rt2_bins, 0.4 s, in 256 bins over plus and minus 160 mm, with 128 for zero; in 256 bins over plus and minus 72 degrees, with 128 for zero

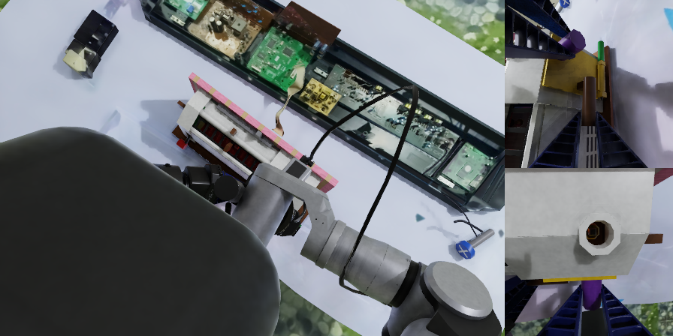R 226 -74 105, 17 -6 -98, -8 -100 5, 23. L 234 6 65, 45 -75 -48, -70 3 -71, 20. Camera 145 -71 989, 15 10 -98, 54 -84 0

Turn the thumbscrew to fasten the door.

0 128 127 128 157 126 127 255 128 128 128 128 128 128 209
